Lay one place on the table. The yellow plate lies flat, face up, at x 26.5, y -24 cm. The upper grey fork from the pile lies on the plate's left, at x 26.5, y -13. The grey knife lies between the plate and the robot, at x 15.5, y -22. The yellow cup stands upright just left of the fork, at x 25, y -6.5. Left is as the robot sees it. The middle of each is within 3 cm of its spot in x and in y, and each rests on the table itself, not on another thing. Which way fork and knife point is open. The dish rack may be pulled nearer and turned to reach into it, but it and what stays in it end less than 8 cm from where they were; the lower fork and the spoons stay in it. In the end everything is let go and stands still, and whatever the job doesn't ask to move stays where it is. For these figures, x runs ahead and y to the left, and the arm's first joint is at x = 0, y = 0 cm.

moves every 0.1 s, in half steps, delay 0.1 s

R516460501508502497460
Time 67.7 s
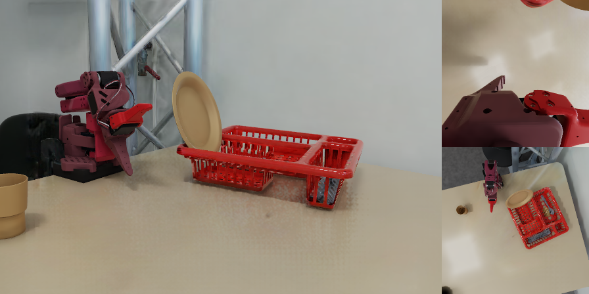C513 R468547394535586462441552562116

R531416499515508495460
R536402508512502490460
R532406524509496487460
R526412543502484480462
R522418559499470472476
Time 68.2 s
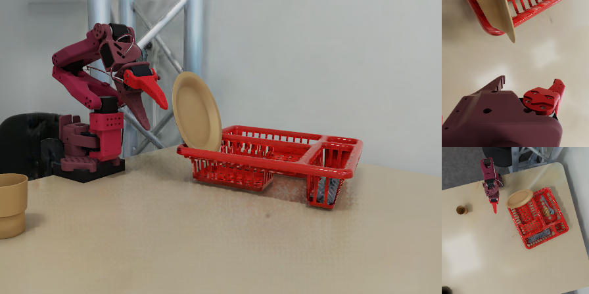C513 R475528398541587472443549566053

R517426567497462465491
R511430570500456462500
R509434570504456463500
R509436570508454464500
R516474553508466497500
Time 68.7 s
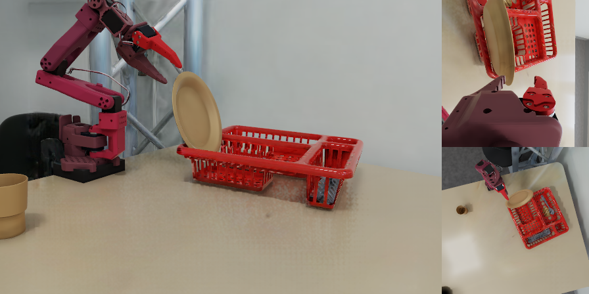C513 R479510416571570496438565543037

R526510537505478527500
R518514516502492521500
R506500503
R501496499
R501496499
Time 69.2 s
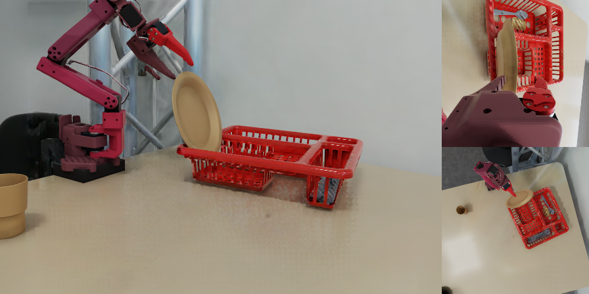C513 R482510423564577508426558535037

R501496499
R501496499
hold
hold
hold
hold
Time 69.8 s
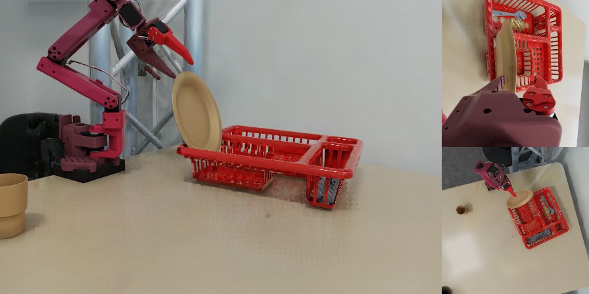C513 R482509423564576508427558536037

R504510501499500510500
R509518502498500517500
R511522502497500521500
R511522502497500521500
R511514500499502513483
R514506497500504503483
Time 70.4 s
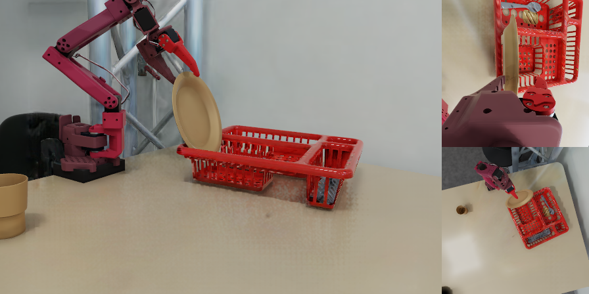C513 R484514423551586506419546535034

R514500497501504499477
R510496495500504500485
R506496497499502499484
R501496499500500497488
hold
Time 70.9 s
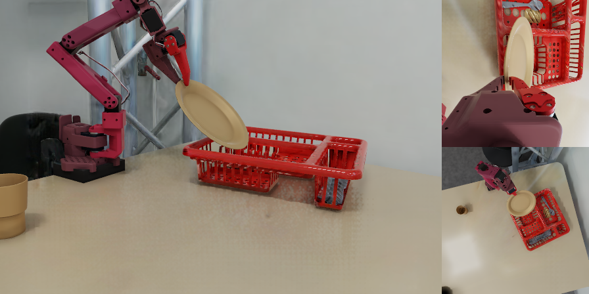C513 R486515423550586505419545537005

hold
hold
R504472504501496484496
R507446510503494470496
R506436514504492466496
R506436517504490466496
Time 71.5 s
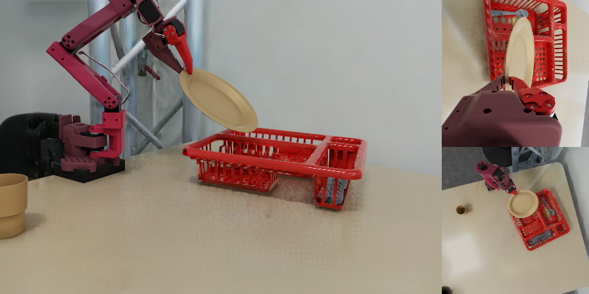C513 R488508424561579507425555537005

R503460511502492480496
R499490504
hold
hold
hold
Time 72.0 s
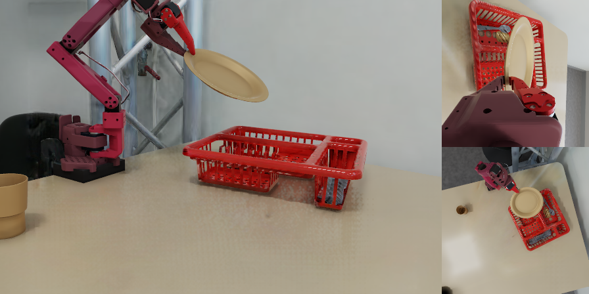C513 R489501425571570510432564536005

hold
hold
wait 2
R509500484496508496496
R521500468494514492496
R532500451487520488496
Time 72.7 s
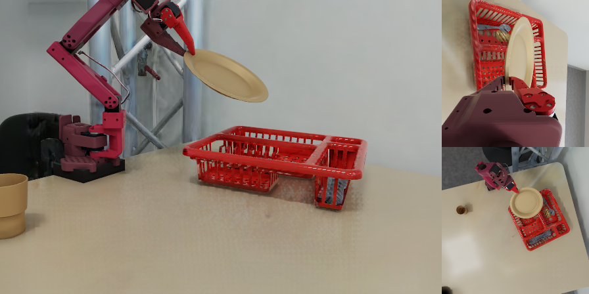C513 R490500424572569508433565537005

R537502442484520488496
R535504415478530488496
R529504394473536488496
R516512387473538491496
R504522387476538494496
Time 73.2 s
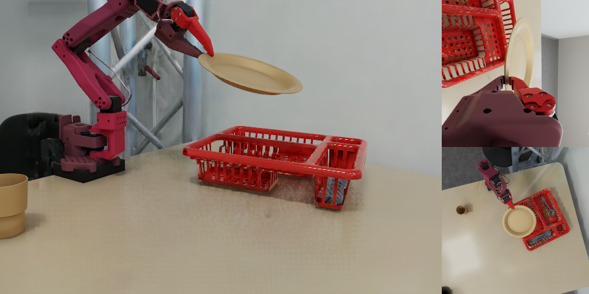C513 R498501403578558477451579537005

R492536390480538495496
R484548396483538495496
R470560405487536496496
R459566411489536498496
R451566417490536499496
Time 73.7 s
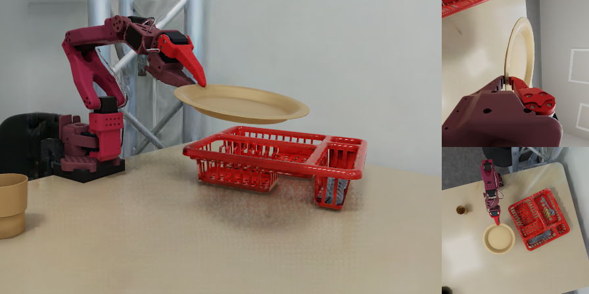C513 R495512376567548443469588537005

R447566422492536500496
R439564425492536500496
R432566429490536502496
R435570438490532502496
R438576446494528503496
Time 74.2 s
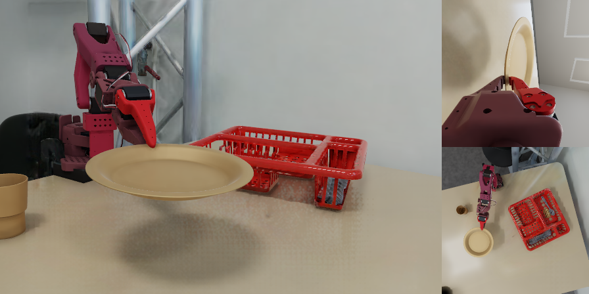C513 R481529356546539420483592536005

R453584457499522501496
R467588465499516501496
R483566477497508500496
R490546488
R494518492497502500514
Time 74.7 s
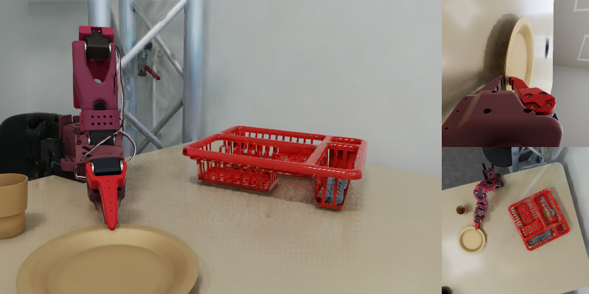C513 R472550348534540415487591538005

R496504496499502501510
R496500499499502501507
R496500499
R494500497
R494500497
R496500502501500501513
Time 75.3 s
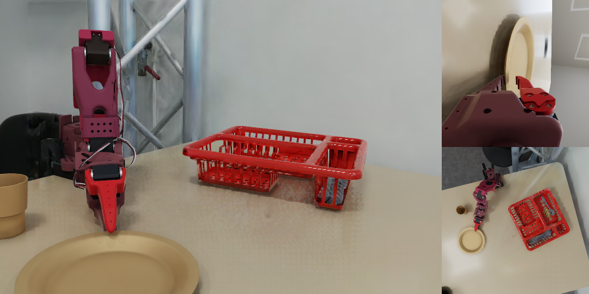C513 R472551347534539414488592537013

R496500504503500503513
R488498527509500502508
R482490549510500504500
R511484551514480526500
R544476546515458546500
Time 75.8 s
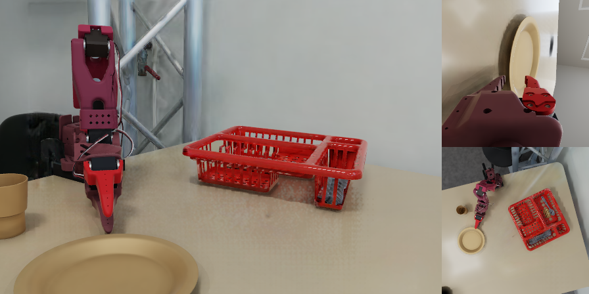C513 R470550353533546417481589542025

R537482528508470527500
R509494508502492504500
R502502504
hold
hold
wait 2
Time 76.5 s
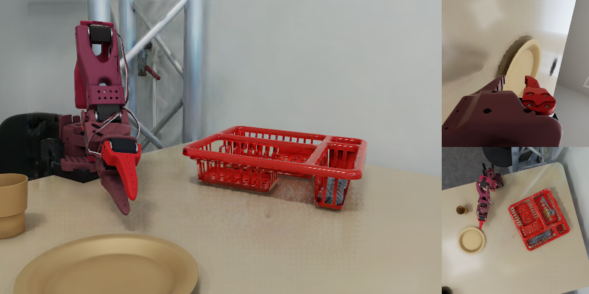C513 R475547357537555425461583541025

hold
hold
R521488522504476522500
R541480541509452544500
R549470545506444544500
R547466543505444542500
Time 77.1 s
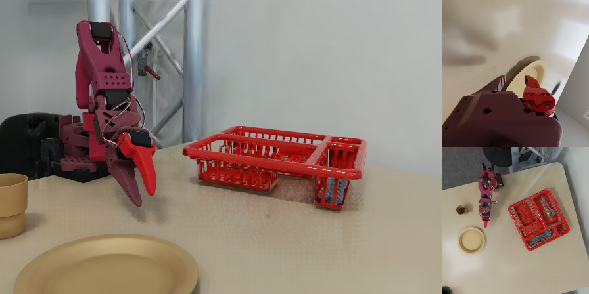C513 R480546364539569439434567535025

R541466544503442541500
R539468544503440538500
R533470547503440535505
R529470548501438534505
R526474548503438532500
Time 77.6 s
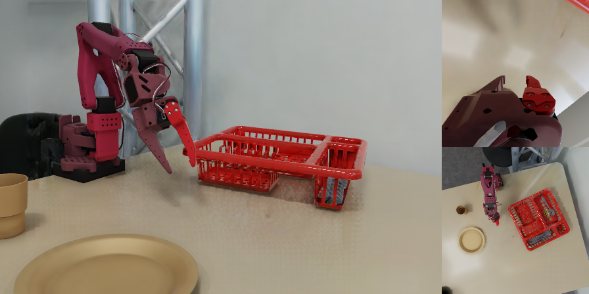C513 R489539378535587466406533490028

R526476548504438534500
R522486550506436535500
R520490549506434532500
R516494550507434531500
R515496549507436528500
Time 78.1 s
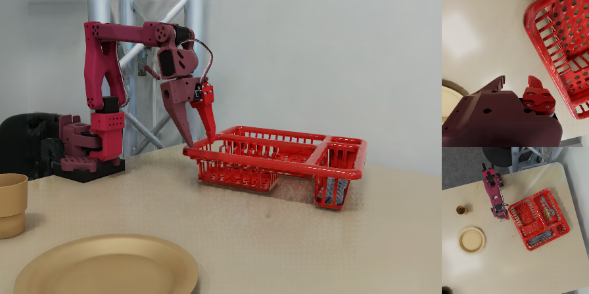C513 R494534392519597488424507435029

R512500549508434529500
R509502549508434529500
R505502527505464515500
R503502506500492503500
hold
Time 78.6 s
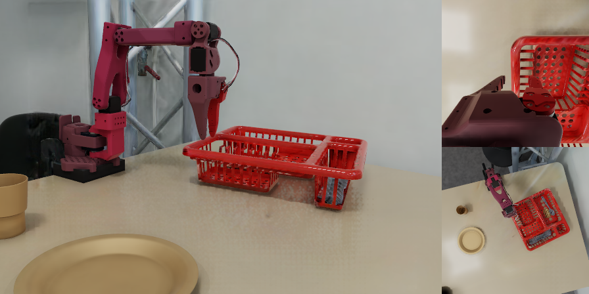C513 R495534402501600499462499407029

hold
R503528497500500503500
R503556497502500504500
R499548501503502506495
R500526506500500503495
R505512507500500500484
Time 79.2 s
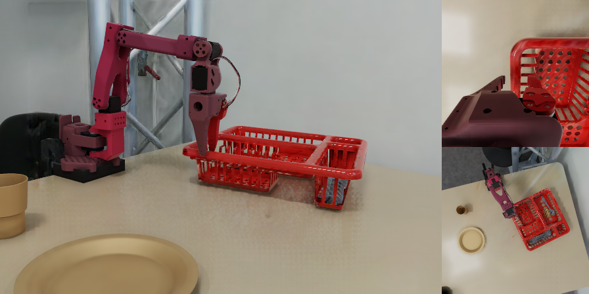C513 R496541402499600499463499407027

R503508508500502500486
R503504506500502500485
R502504504500502500492
R495504509500510500492
R489502517500516500492
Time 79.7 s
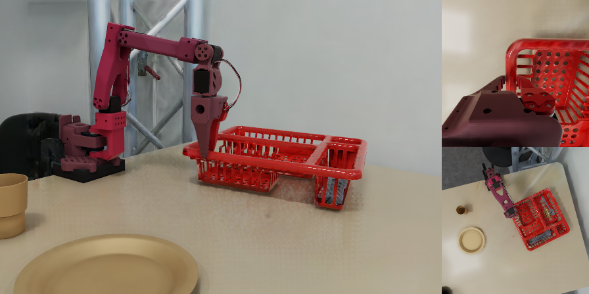C513 R496542404499600499464499407015

R479504532500526500490
R469504542500534500490
R468504547501536501490
R471504549501536501490
R475504548500536500490
